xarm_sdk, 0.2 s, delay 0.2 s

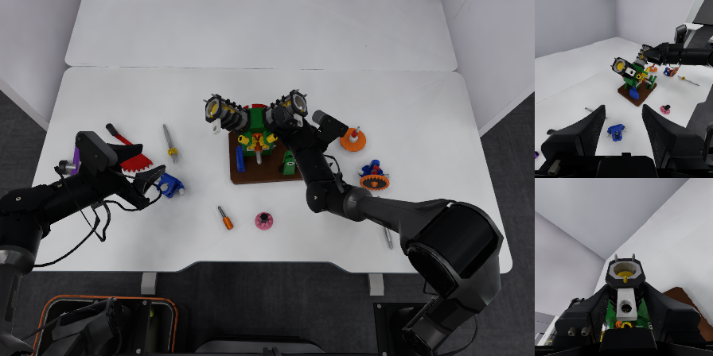R 430 -51 184, 93 30 -22, 6 -71 -70, 54. L 289 226 237, 65 -58 -48, -67 -74 -1, 59. Camera -1 3 849, 39 -1 -92, 1 -100 2
right.set_servo_cartesian([430.2, -51.4, 184.5, -107.5, -42.6, -60.3])
right.set_gripper_position(459)
left.set_servo_cartesian([288.9, 226.1, 237.4, -179.0, -61.0, -43.0])
left.set_gripper_position(505)

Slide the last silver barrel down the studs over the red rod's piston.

right.set_servo_cartesian([430.0, -45.9, 180.3, -107.8, -42.2, -59.8])
right.set_gripper_position(110)
left.set_servo_cartesian([288.9, 226.1, 237.5, -178.8, -61.0, -43.2])
left.set_gripper_position(508)
